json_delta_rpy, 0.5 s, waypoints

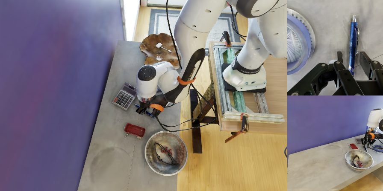R 484 206 23, -1 1 -100, 54 84 0, 36. Camera 470 595 937, 3 -46 -89, -100 -7 0

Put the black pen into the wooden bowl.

{"arm": {"position": {"x": 6.1, "y": 0.3, "z": -8.6}, "rotation": {"roll": -0.5, "pitch": 0.0, "yaw": 1.1}}}
